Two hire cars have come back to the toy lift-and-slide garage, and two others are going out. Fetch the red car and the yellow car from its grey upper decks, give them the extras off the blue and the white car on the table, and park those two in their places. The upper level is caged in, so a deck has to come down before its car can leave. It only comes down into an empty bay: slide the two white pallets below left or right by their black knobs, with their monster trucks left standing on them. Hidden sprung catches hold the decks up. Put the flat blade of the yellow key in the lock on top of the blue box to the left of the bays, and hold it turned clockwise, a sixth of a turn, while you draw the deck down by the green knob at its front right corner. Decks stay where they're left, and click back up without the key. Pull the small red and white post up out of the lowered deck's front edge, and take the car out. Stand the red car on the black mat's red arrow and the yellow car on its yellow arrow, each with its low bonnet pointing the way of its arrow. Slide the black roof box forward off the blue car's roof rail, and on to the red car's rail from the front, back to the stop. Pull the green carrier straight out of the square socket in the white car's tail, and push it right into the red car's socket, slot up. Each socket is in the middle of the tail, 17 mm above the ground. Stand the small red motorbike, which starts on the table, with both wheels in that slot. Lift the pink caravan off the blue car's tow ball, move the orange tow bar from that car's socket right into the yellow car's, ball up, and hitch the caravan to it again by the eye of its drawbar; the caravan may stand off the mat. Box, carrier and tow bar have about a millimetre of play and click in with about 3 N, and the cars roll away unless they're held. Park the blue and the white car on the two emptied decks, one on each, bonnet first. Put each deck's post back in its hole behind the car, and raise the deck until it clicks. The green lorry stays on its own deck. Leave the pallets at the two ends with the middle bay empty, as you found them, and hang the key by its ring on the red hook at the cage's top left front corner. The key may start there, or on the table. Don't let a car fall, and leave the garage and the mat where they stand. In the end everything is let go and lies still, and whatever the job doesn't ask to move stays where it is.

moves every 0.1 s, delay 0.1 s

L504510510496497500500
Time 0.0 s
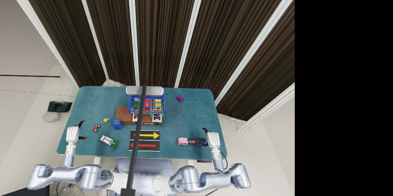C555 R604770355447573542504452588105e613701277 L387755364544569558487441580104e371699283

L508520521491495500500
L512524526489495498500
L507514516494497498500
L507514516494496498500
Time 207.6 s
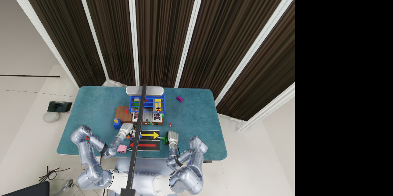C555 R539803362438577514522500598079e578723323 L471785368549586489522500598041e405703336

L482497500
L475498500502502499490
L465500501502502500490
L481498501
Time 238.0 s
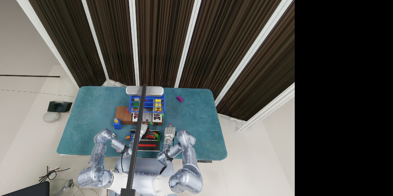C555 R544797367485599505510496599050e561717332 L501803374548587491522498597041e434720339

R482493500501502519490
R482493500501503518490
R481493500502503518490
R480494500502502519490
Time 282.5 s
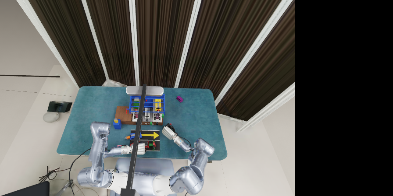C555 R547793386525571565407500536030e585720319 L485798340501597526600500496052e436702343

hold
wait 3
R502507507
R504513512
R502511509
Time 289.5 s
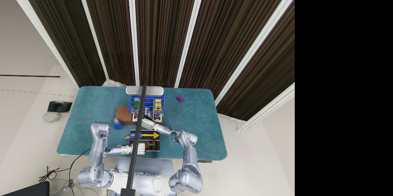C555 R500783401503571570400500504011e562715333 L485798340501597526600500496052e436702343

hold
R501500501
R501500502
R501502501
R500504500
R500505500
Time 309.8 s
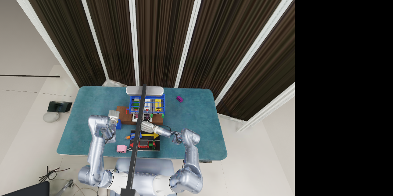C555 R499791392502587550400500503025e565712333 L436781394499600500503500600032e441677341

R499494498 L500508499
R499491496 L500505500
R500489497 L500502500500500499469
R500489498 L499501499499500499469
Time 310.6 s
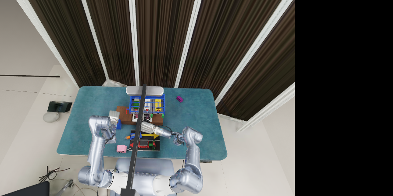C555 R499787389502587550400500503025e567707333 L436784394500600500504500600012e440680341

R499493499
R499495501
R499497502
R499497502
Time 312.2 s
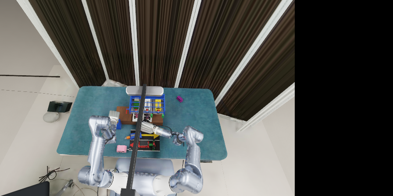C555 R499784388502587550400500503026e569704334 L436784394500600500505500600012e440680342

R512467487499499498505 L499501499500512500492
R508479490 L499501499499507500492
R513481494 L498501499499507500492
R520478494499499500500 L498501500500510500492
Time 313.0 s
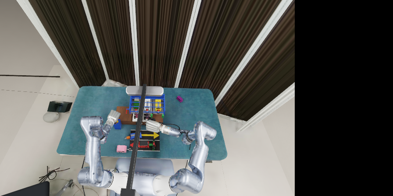C555 R510765381501587549400501500029e578683330 L436784394500600500532500595012e429680342

R531475500 L498501500499512500492
R521484500 L498501500499508500492
R519484504501499500500 L498501499500508501492
R523480506500497501500 L498501500500510501492
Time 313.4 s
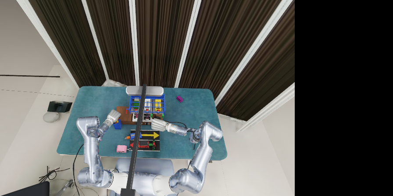C555 R519758381501587549400501499029e582676326 L436784394500600500544500590012e425680341

R526477511 L498501500500511500492
R519484508 L498501500500508500492
R512494511502498500500 L498501500500508501492
R509499515 L498501500500510501492
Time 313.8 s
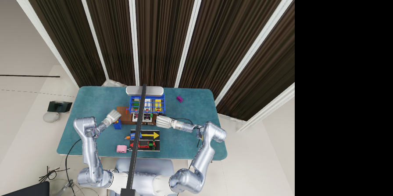C555 R526750384499587549400500497029e583672323 L436784394501600500556500583012e421681340

R508502515 L498501500500510501492
R505502510500499500500 L498501500500508501492
R503506506 L498501500500507500492
R501508504 L498501500500507500492
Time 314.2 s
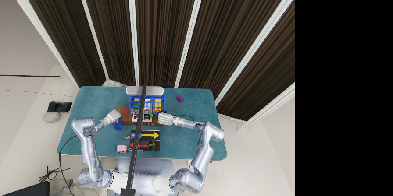C555 R529750389498587550400500495030e583675325 L436784394501600500566500575012e418682340

R500509502 L498501500500507501492
R500508502 L498501500500507501492
R500508503 L498501500500507501492
R500507502 L498501500500512500492
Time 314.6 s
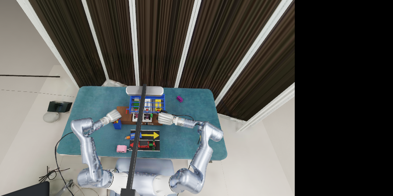C555 R529753391498587550400500495030e582677326 L436784394500600500574500568012e416684340

R500506501 L499501500500517500492
R500503500500499500474 L499501499500519501492
R500502500500500500474 L499501499501519501492
R500502499500500500493 L498501499501519501492
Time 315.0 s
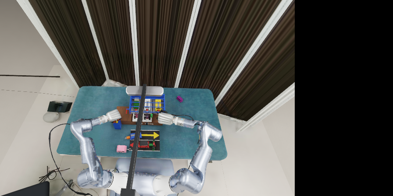C555 R529754391498586550400500495017e582679327 L436784394500600499587500548012e414690340

R500502499500500500495 L499501500500518500492
R500502499499500500495 L499501500500510500492
R500502499499500500495 L499501500501503501492
hold
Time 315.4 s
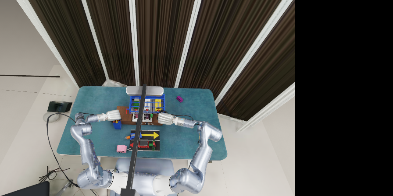C555 R529754391498586550400500495016e582679327 L436784394501600499595500531012e411699339

hold
hold
hold
hold
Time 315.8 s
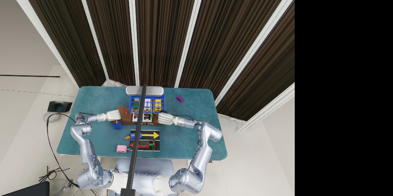C555 R529754391498586550400500495016e582679327 L436784394500600499595500531012e411698339

R499504499
R499507499
R499514500
R499520500
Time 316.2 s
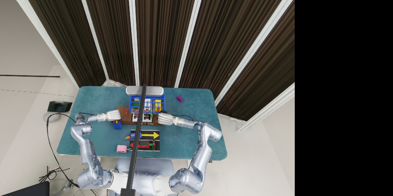C555 R529756391498587550400500495016e582681327 L436784394500600499595500531012e411698339

R499528499
R499533499
R499536499
R499536499
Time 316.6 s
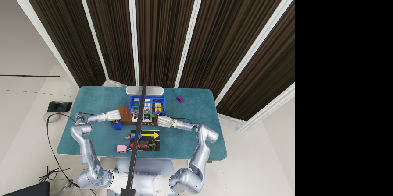C555 R529768391498587550400500495016e582691329 L436784394500600499595500531012e411698339

R499534500
R499530500
R499522499
R499517499
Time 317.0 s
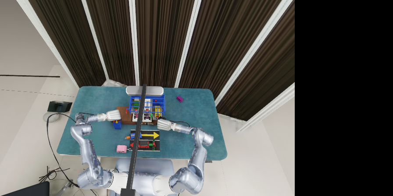C555 R529781391498587550400500495016e580704329 L436784394500600499595500531012e411698339

R499515500
R499513500
R499509499
R500507499
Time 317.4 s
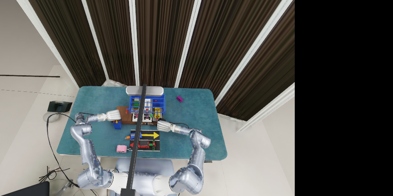C555 R529787391498587550400500495016e579711328 L436784394500600499595500531012e411698339

R499507500
R499507500
R499506499
R500505499
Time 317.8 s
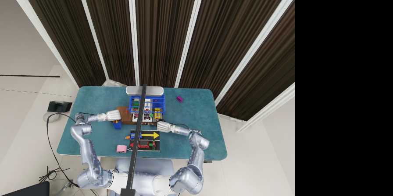C555 R529789391498587550400500495016e578715327 L436784394500600499595500531012e411698339

R500504500
R499504500
R499504499
R500503499
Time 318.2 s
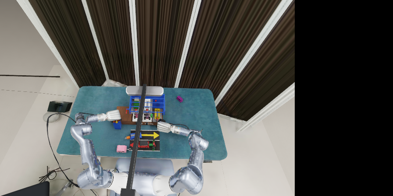C555 R529790391497587550400499495016e577717326 L436784394500600499595500531012e411698339

R500503500
R500503500
R499504499
R499504499
R500503500
R500503500
R499504499
R499504499
R500503500
R500503500
R500503499
R499504499500500499521 L499501501500492500492
R500503500500500499521 L499501501500485500492
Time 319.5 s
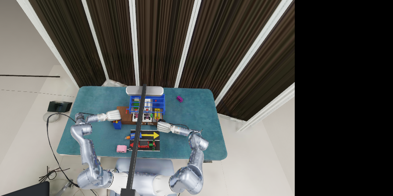C555 R529790391497587550400499495017e577717326 L436784394500600500595500532012e411697339

R500503500500500499511 L499500501500481500492
L499500501500480501492
R501488495 L499500501499480500492
R501477488 L499500501499481500492
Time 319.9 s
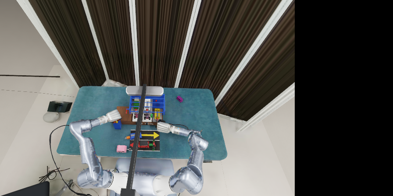C555 R529791390498587550400500495027e578716326 L436784394500600501584500555012e414687340

R495474496506502501500 L499500501499481500492
R488478506512504501500 L499500501499480500492
R483488512514506501500 L499500500499481499492
R483494516513506501500 L499500500499483499492
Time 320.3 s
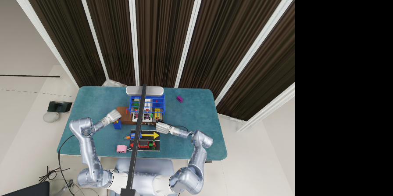C555 R526783390500580561400501498027e581708327 L436784394500600500566500575012e416682339

R486499512509504502500 L499500500500487500492
R492503511505502501496 L499500500500489500492
R498505512503502500500 L499500500500489499492
R499505511503501500500 L499500500499490500492
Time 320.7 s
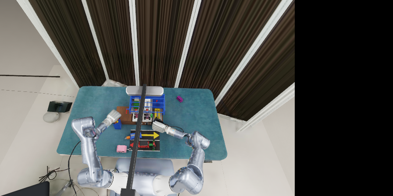C555 R521783395502572569400500503027e578713327 L436784394500600500552500586012e419680340

R499504509 L499500500499492500492
R500502506 L499500500500495500492
R500502505 L499500500500494500492
R500503505 L499500500500491500492
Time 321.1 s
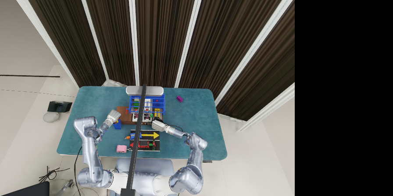C555 R521785398502571570400500503027e576717327 L436784394500600500543500590012e422680340

R501503506 L499500500500490500492
R501503506 L499500500500490500492
R501501504 L499500500500487500492
L499500500500483500492
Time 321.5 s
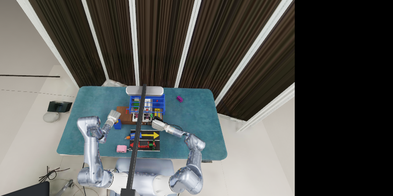C555 R521786400502571570400500503027e574720326 L436784394500600500530500596012e427680341

L499500500500481499492
L499500499500480499492
L499500499500488500492
L499500499500497500492
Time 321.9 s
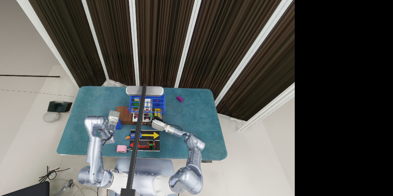C555 R521786400502571570400500503027e574721326 L436784394500600500505500600012e435680342

hold
hold
hold
hold
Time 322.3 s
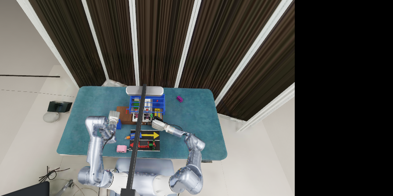C555 R521786400502571570400500503027e574721326 L436784394500600500504500600012e436680342

hold
hold
R500500500501500500495
R500500500501500500495
R499501499500500500495
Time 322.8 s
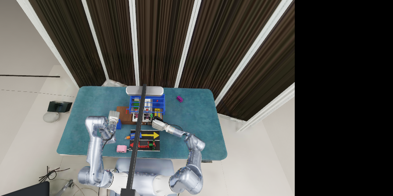C555 R521786400502570571400500503025e574721326 L436784394500600500504500600012e436680342

R499501499499500500495
R499501499499500500495
R500500500500501500495
R500500500500500500495
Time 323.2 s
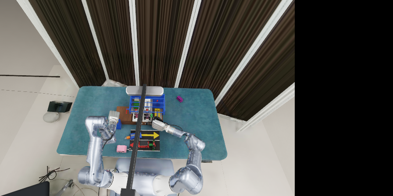C555 R521786400503570571400500503015e574721326 L436784394500600500504500600012e436680342

R500500501499500501495
R500500501500500500495
R499500500500501500495
R499500500500501500495
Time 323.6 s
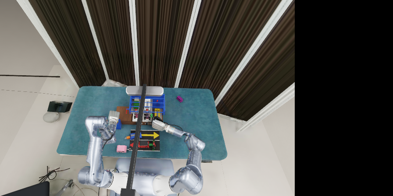C555 R521786400502570571400500503011e574721326 L436784394500600500504500600012e436680342

R500500501499500501509
hold
hold
hold
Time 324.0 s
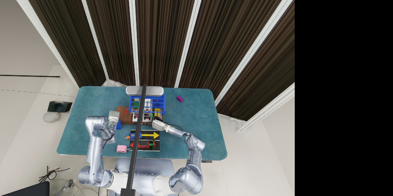C555 R521786400502571571400500503011e574721326 L436784394500600500504500600012e436680342

hold
R500498500500500500490
R500496500
R501493500
R500491501
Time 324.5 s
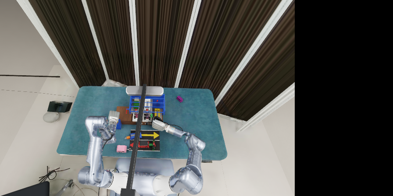C555 R521785400502571571400500503011e574720326 L436784394500600500504500600012e436680342

R500489501
R500488501
R500492501
R500497501
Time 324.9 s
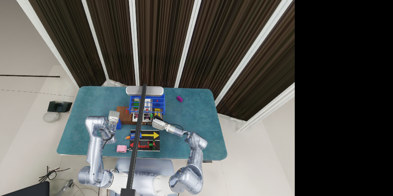C555 R521782400502571570400500503011e576716327 L436784394500600500504500600012e436680342

hold
hold
R501494492
R502489482500501500494
R514479483499504500494
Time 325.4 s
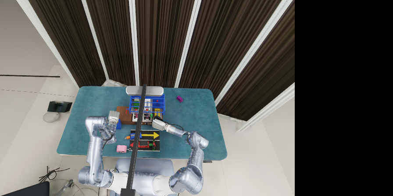C555 R521780398502570571400500503011e578713327 L436784394500600500504500600012e436680342

R527473488499506500494
R534486494499507501494
R535505496499506501494
R535514496500506500494
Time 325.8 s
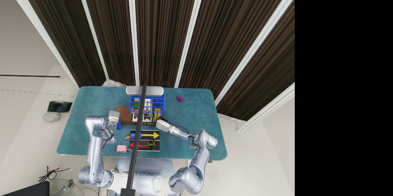C555 R531774393507571570401500511011e586704325 L436784394500600500504500600012e436680342

R523510497500504500494
R519514498500504500494
R523519499500506500494
R527525499499507500494
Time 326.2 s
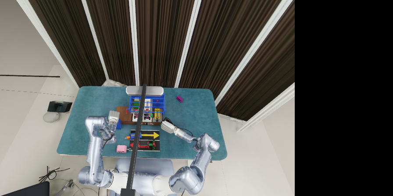C555 R542779392513570570402500518011e589709322 L436784394500600500504500600012e436680342

R518517499500505500494
R515520502500506500494
R514524504500508501494
R513525503500508500494
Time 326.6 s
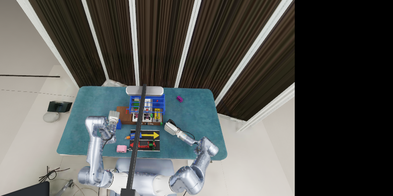C555 R550787393519570568404500527011e589717318 L436784394500600500504500600012e436680342

R507516501500505500494
R506513502500504500494
R505514503500504500494
R504514502500503500494
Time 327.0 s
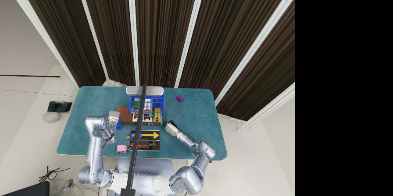C555 R554794394524570567406500534011e587724315 L436784394500600500504500600012e436680342

R503511501500502501494
R502507500
R500506500
R500507500500501500494
